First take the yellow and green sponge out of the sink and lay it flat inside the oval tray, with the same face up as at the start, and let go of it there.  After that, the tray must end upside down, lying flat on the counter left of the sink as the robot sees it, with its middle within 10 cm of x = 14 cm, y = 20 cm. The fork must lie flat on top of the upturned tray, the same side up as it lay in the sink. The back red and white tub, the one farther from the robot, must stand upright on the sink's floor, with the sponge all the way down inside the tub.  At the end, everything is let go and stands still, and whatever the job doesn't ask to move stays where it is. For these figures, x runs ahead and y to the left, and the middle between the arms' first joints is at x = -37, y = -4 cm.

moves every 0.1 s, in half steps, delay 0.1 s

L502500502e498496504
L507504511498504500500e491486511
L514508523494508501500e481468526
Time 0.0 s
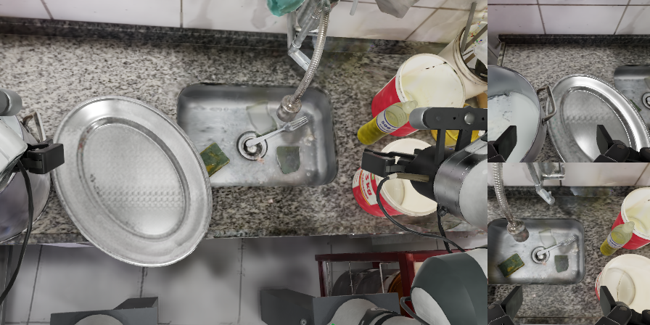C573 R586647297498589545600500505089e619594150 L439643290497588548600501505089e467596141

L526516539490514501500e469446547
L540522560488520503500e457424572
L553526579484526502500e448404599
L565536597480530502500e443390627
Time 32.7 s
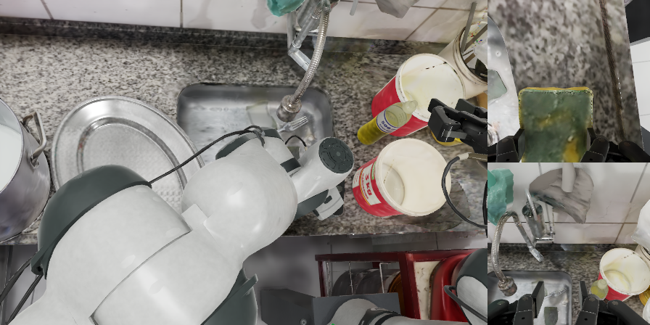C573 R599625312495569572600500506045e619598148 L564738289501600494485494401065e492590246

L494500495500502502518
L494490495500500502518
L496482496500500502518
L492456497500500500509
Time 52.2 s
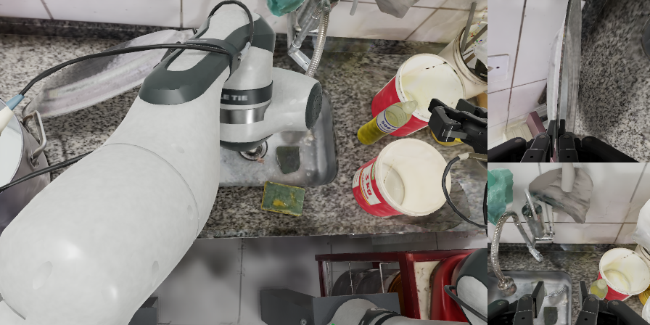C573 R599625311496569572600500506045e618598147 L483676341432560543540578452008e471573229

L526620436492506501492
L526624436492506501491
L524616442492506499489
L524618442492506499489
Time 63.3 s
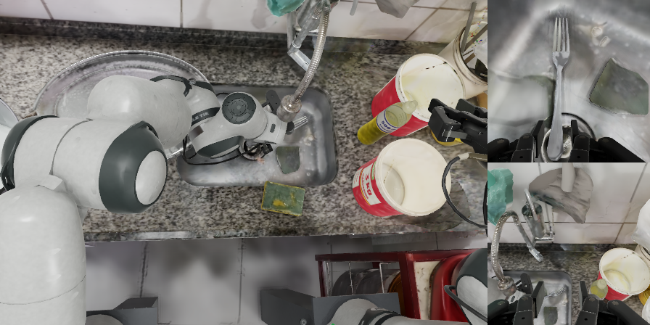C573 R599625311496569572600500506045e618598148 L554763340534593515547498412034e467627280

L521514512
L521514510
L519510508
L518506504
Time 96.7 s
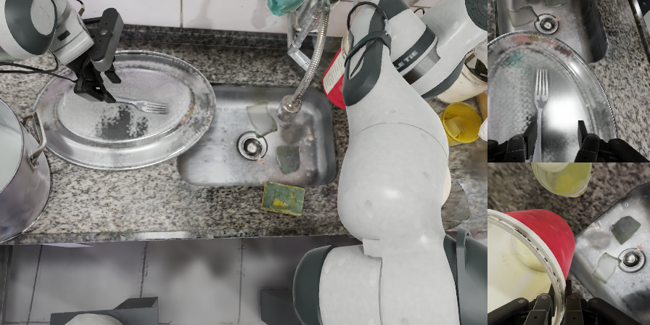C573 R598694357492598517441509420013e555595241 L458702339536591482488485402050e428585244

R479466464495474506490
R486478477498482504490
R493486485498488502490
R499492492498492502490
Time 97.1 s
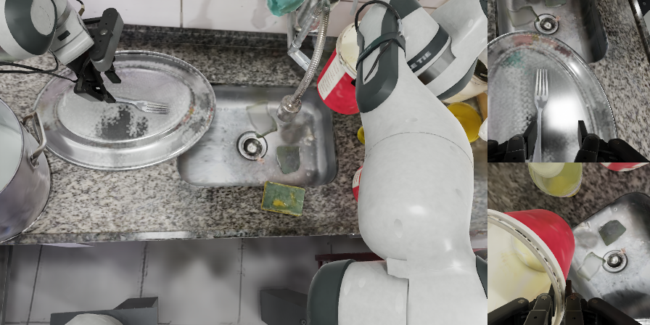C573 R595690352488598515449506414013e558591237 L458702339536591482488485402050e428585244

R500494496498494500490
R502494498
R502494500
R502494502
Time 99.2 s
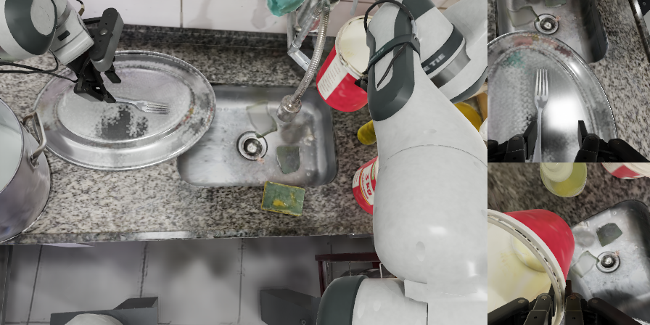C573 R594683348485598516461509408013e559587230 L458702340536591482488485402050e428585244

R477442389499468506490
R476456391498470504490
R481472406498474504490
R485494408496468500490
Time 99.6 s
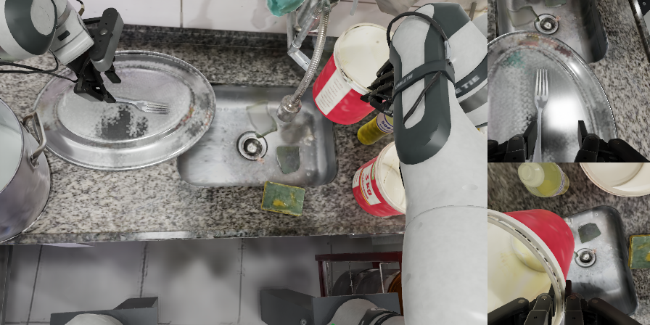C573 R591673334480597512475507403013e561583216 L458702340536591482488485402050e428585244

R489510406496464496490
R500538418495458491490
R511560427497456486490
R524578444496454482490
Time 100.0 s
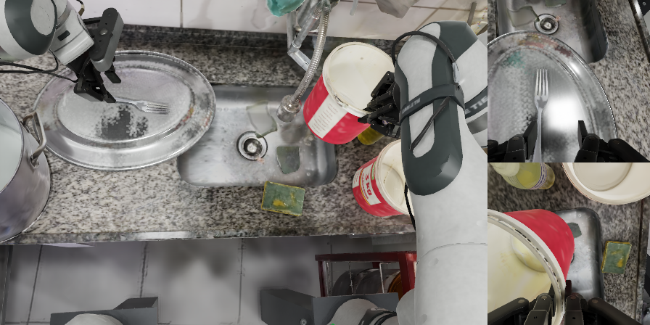C573 R589674322477597504494503400013e561582210 L458702340536591482488485402050e428585244

R530590459498454478490
R526570478502468480490
R515568485500466480490
R507566487500462480490
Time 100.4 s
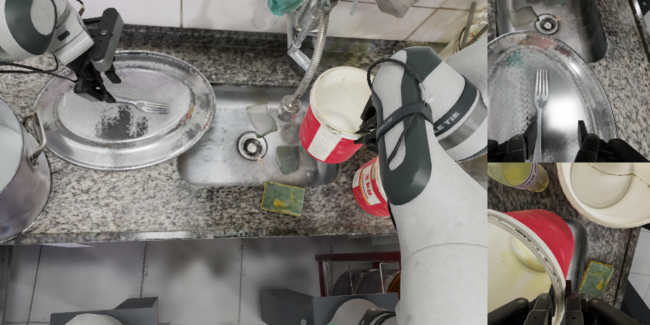C573 R591685314484599497515499401013e561583209 L458702340536591482488485402050e428585244

R483566488498458482490
R461564486497456488490
R444564493499464494490
R436562502502472502490
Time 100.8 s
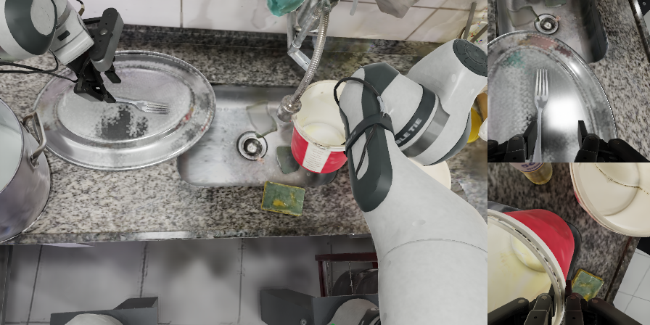C573 R587694311492599491534494406013e560584210 L458702340536591482488485402050e428585244

R447550509504480504490
R446556515507492511490
R446564523511500515490
R452562523510504517490
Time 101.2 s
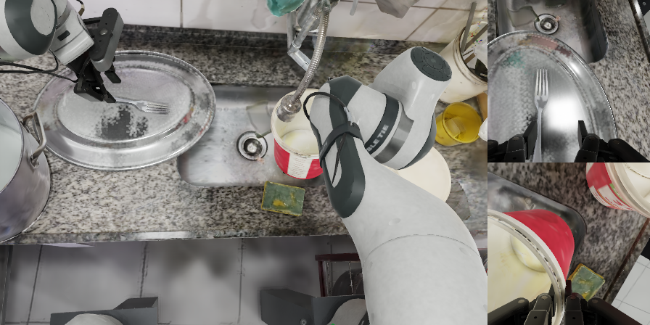C573 R578701310493599489544493410013e561583211 L458702340536591482488485402050e428585244

R454572518511512515490
R457578512511518515490
R467566509509516511490
R464566502509520509490
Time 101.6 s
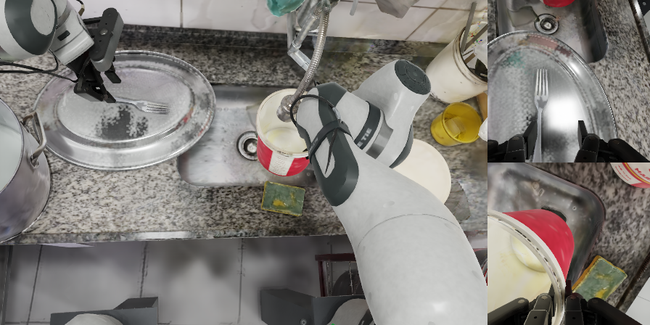C573 R571711312485599492540499408013e562582216 L458702340536591482488485402050e428585244

R456566500511524507490
R440566498514530505490
R432564493514532501490
R431560489514532497490
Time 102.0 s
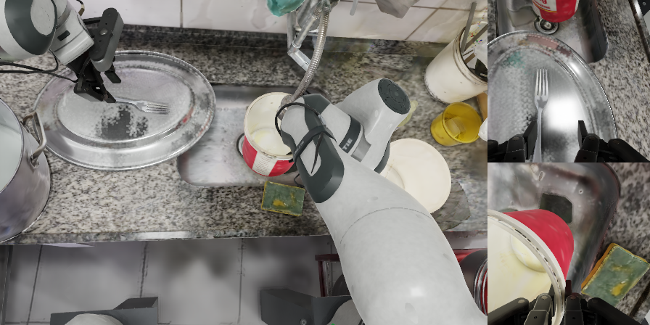C573 R562719312480598497532504405013e561583219 L458702340536591482488485402050e428585244

R433558487515530495490
R457548492515524495490
R467546491515518493490
R477542494515516493490
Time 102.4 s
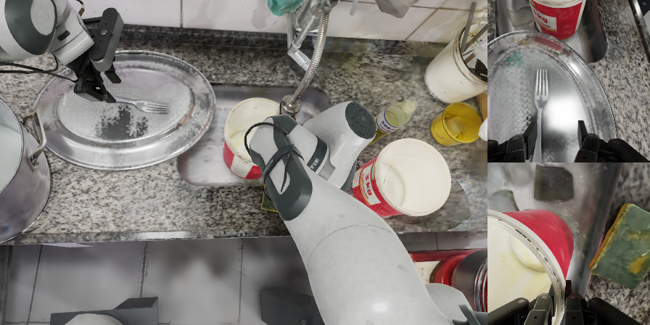C573 R549726308477597503523508403013e558585217 L458702340536591482488485402050e428585244

R480540494515514493490
R484536496515512493490
R490532499515512493490
R496528504515510493490
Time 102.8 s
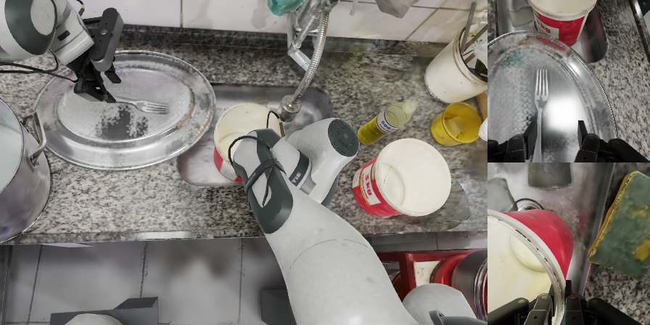C573 R542730306476597506519511402013e555587215 L458702340536591482488485402050e428585244

R502524504513508493490
R505522507513506493490
R507520507513506493490
R507520507513504493490
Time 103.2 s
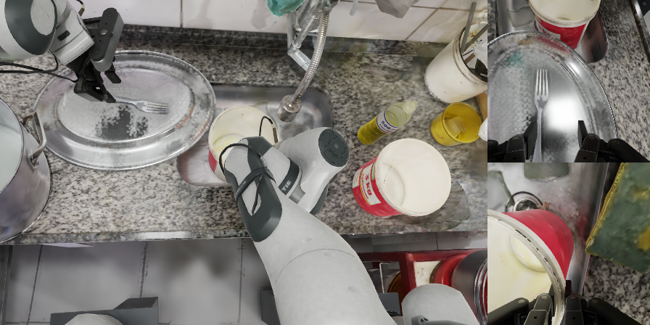C573 R539732304476597509517513402013e553589213 L458702340536591482488485402050e428585244

R508522505513504493490
R511518507513504493490
R517516510513504493490
R521514512511504491490
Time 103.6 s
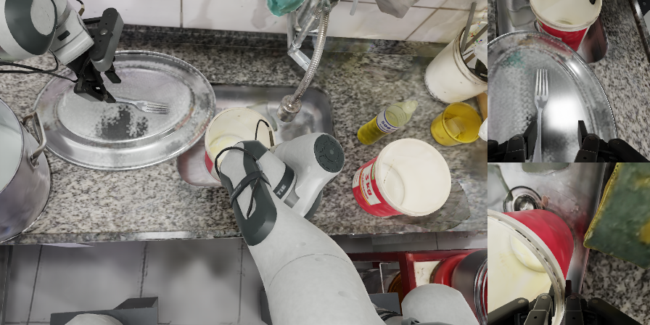C573 R537734303475596510517514402013e552590213 L458702340536591482488485402050e428585244

R523512512511504491490
R523510512511504491490
R523510512509504491490
R521510508507504493490
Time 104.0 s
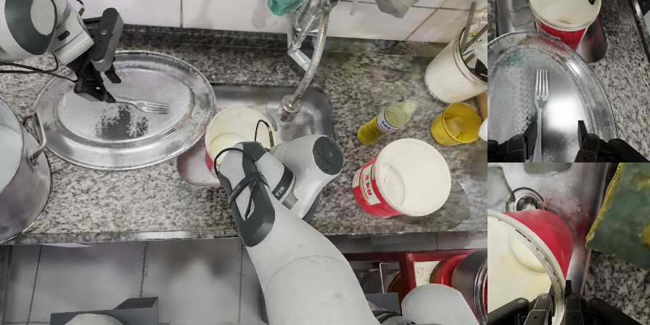C573 R537734304476596512516516403013e552591212 L458702340536591482488485402050e428585244

R516510504505502494490
R510506501
R506502499
hold
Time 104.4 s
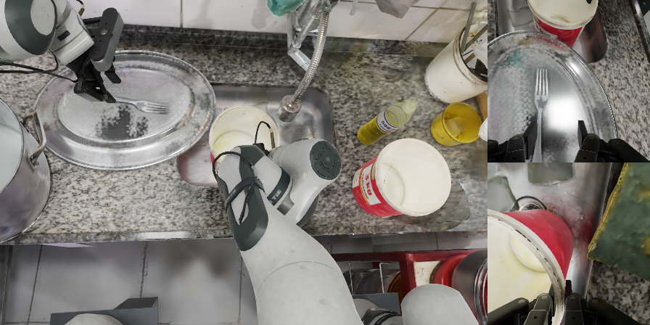C573 R539735305479597515516518403013e549593211 L458702340536591482488485402050e428585244

hold
hold
hold
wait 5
R498498498
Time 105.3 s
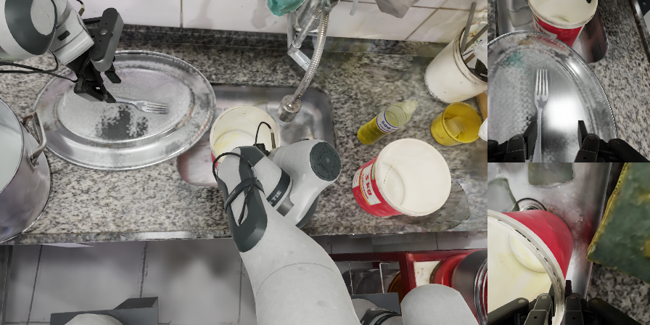C573 R540735305479597515516519403013e549593211 L458702340536591482488485402050e428585244

R496498498
R496498498
R496498500
R496498500
R496498502
hold
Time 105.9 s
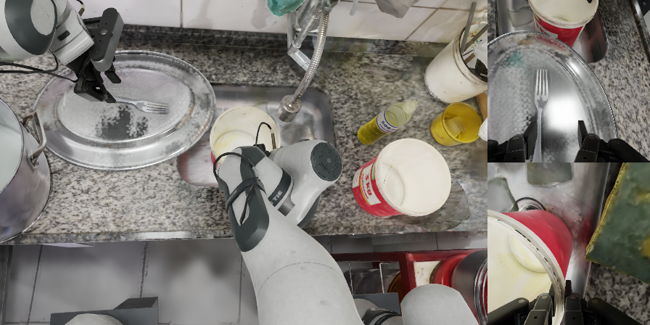C573 R540735305479597515516518403012e550592211 L458702340536591482488485402050e428585244

hold
hold
hold
R500500502500500500518
R498500500500500500518
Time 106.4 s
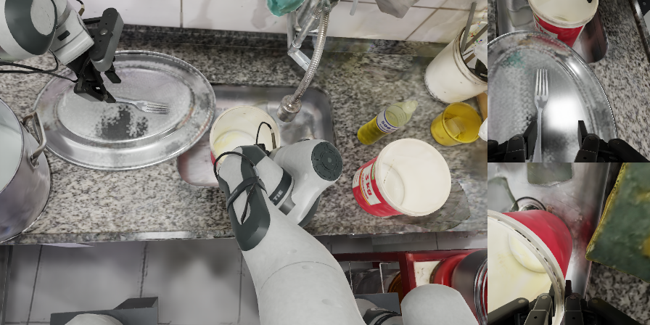C573 R540735305479597515516518403012e550592211 L458702340536591482488485402050e428585244

R498500500500500500518
R498500500500500500508
R500494498
R502488498
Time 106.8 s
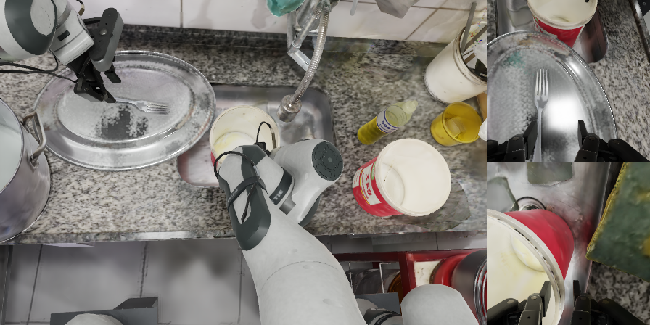C573 R540735305478596515516518403030e550592211 L458702340536591482488485402050e428585244

R509468495
R513452487
R530430477
R545418468
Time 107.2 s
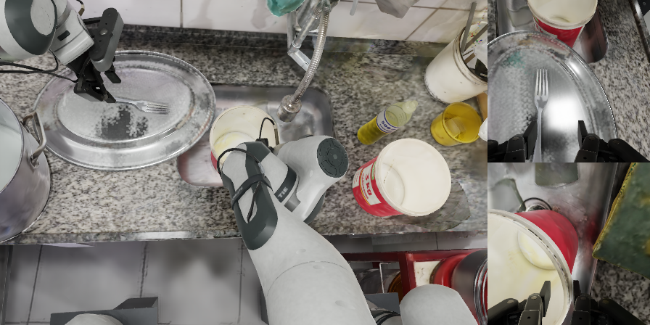C573 R541730307478596516516520403030e553589210 L458702340536591482488485402050e428585244

R568412464492498497500
R584412460488494495500
R596418465483486492500
R600426467477478490500
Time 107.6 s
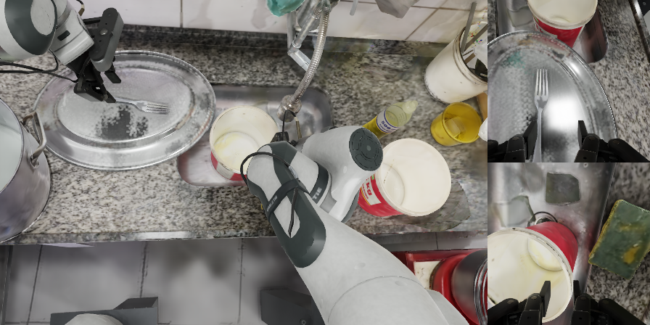C573 R551716306479597514521519404030e566580205 L458702340536591482488485402050e428585244

R601428478473470483500
R603424490474464477500
R604416500474460475500
R604410506474458473500
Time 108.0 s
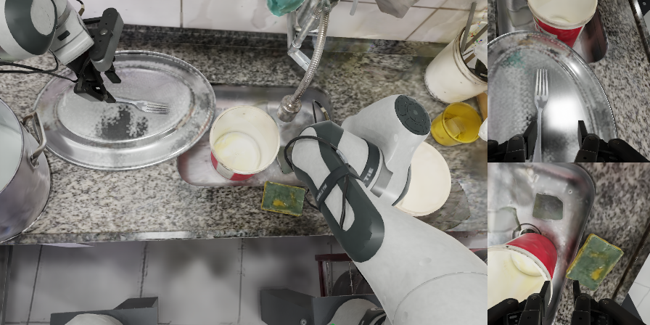C573 R566706303483598498536504407030e573576204 L458702340536591482488485402050e428585244

R607408510474458473500
R607406510474456473500
R607406510474456473500
R606406510472456473500
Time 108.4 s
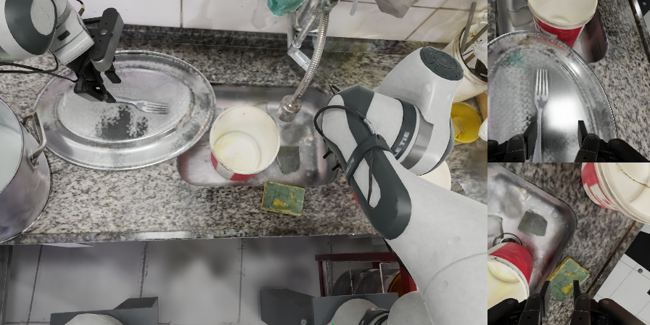C573 R582694304496598483555488418030e573575208 L458702340536591482488485402050e428585244

R596414509474460475500
R585420510476464478500
R564438508481472484500
R544450506485480487500
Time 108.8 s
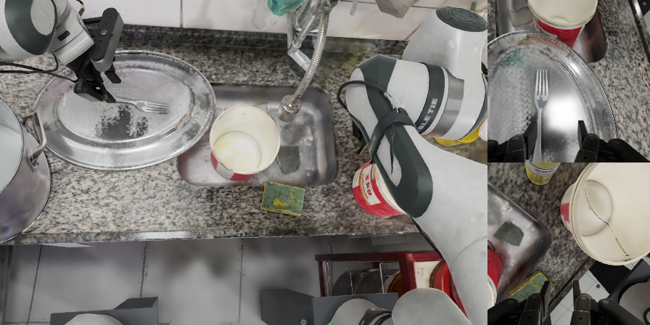C573 R597683306510596472569473432030e575575213 L458702340536591482488485402050e428585244

R522468502489486489500
R510478501493492489500
R504484500495496489500
R504484500497496490500
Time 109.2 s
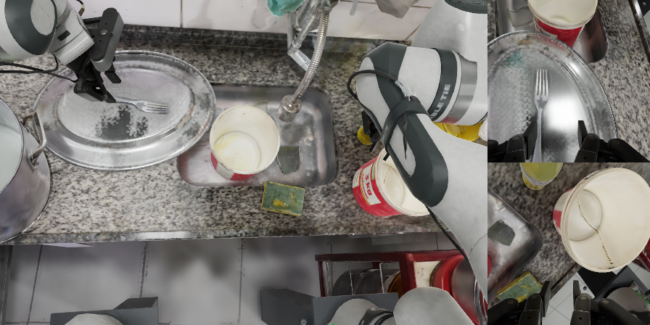C573 R601680306513594469572470438030e578574216 L458702340536591482488485402050e428585244

R504484498497498490500
R504484498499498490500
R502486500499500492500
R502490500501502494500
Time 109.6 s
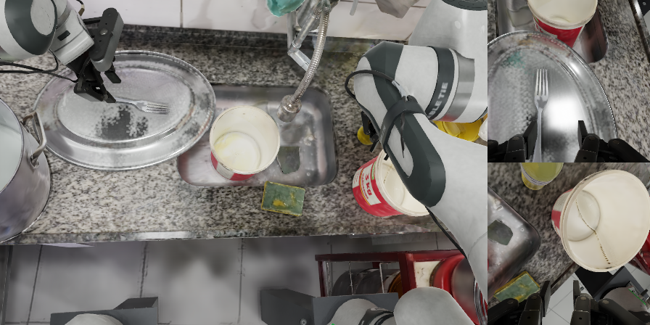C573 R601679306515594468573468440030e578574216 L458702340536591482488485402050e428585244

R504494498501502494500
R504498498
hold
hold
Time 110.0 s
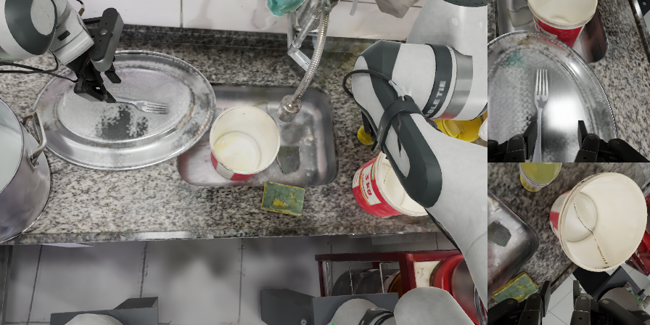C573 R601678306517593468572466440030e577574216 L458702340536591482488485402050e428585244

hold
hold
hold
hold
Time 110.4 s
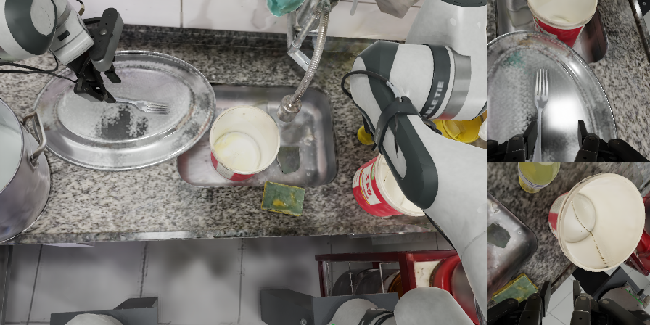C573 R602678306518593468572466439030e576574215 L458702340536591482488485402050e428585244

hold
L506500497500500500536
L513500493500500500536
L540502480502500500533
L564504466502500500524
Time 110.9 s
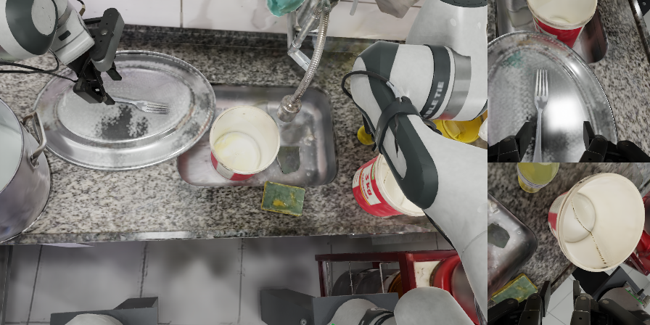C573 R602678306518593468572466439030e576574215 L459702339536591482488485402067e429585244

L585504454504500502514
L591506449506498503505
L586504446508496505500
L580504443507496507500
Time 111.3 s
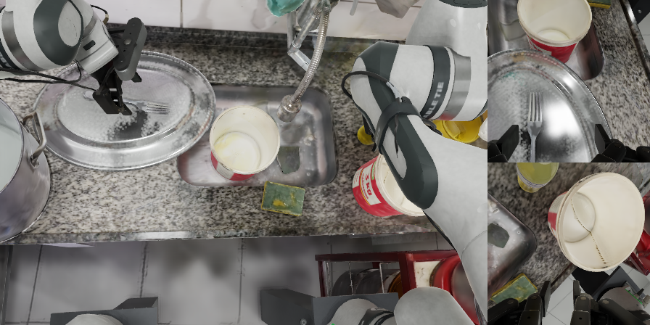C573 R602678306518593468571466439030e576574215 L471703335538590481485485402086e431583243

L576504443509496507500
L576506443509496507500
L548506456507494507500
L546508456507494509500
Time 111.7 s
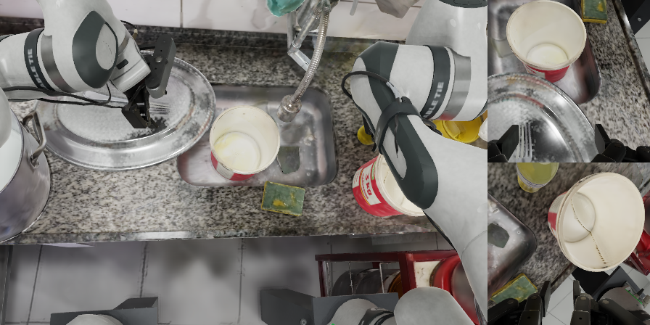C573 R602678306518593468571466439030e576574215 L485703329538591482484487402086e437579240

L552508457509494507500e564468460
L567510452509494507500
L548510460507496507500
L548510458509496509500
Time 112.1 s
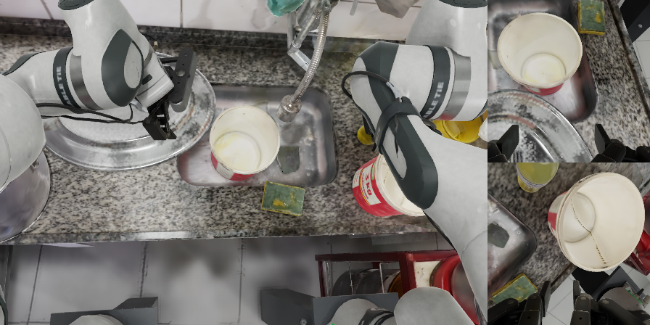C573 R602678306518593468571466439030e576574215 L495703323538591483484488402086e443577238

L550508459509494509500
L561510454509494507500
L542510462507494507500
L544512460509494507500
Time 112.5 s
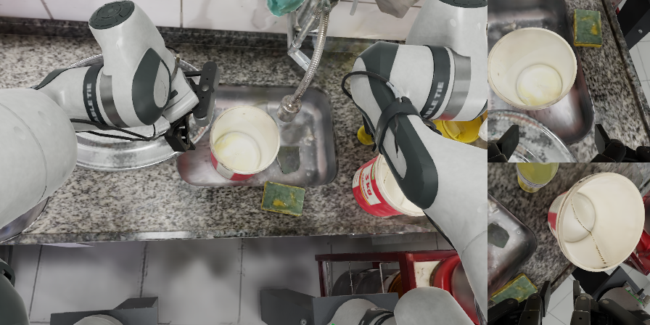C573 R602678306518593468571466439030e576574215 L506703318537591484484490402085e448575235

L546512460509494507500
L559514455509494507500
L542514464507494509500
L544514462509494509500
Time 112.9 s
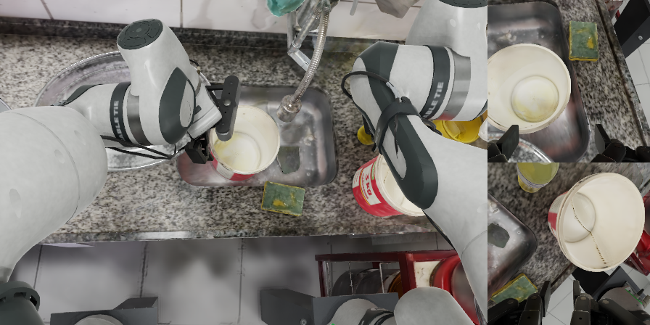C573 R602678306518593468572466439030e576574215 L516704313537592485483491402085e452574233

L548512462509494507500
L558514457510494505500
L539514468507494507500
L542514466509494507500
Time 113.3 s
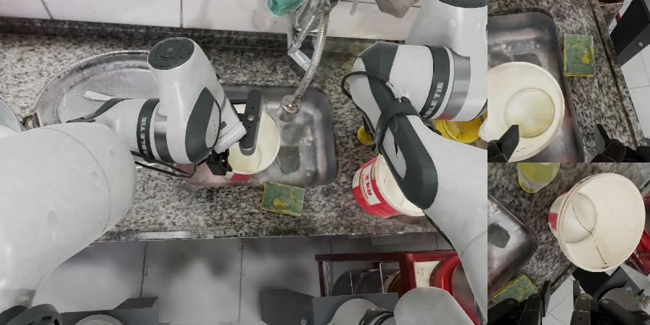C573 R602678306518593468572466439030e576574215 L526704307537592486483492402085e456573232

L545514466509494507500e539492476
L558514461510494505500
L541512470510494505500
L541512470510494505500
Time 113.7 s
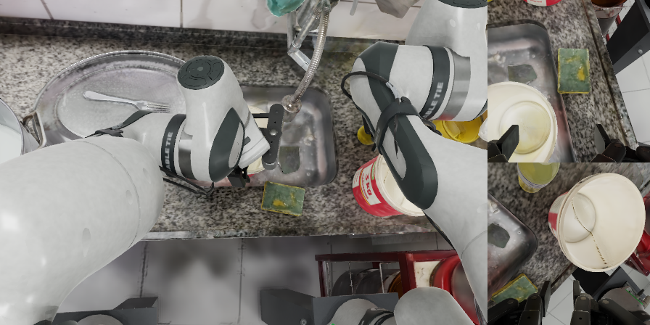C573 R602678306518593468572466439030e576574215 L537705302536592487482494402085e459573232

L541514470510494505500
L554516465510494505500
L537516473508494505500
L541522474508494505500
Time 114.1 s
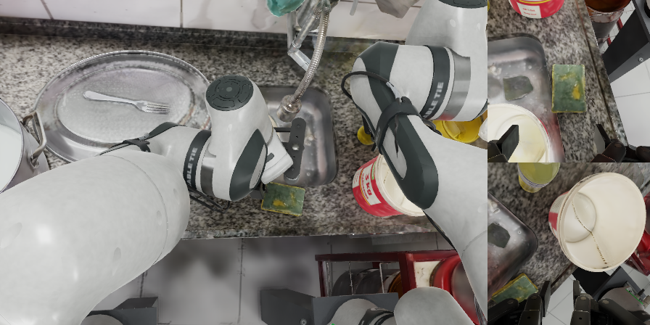C573 R602678306517593468572466439030e576574215 L546705297535593489483495402085e462573231

L547530474508496503500
L551534473508496503500
L555554471506496501500
L551570475504496498500
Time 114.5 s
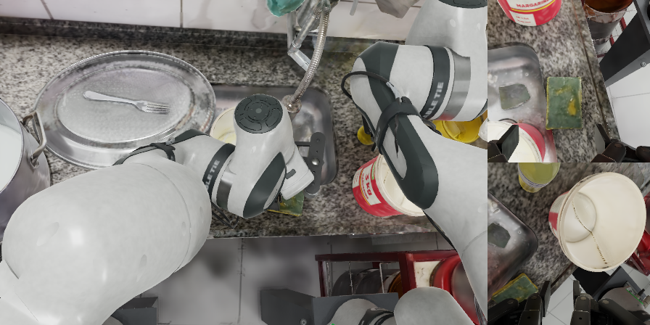C573 R601678306517593468572466439030e576574215 L555707292533594492483498401085e465574233

L538568484
L527572491
L518566498
L514560503
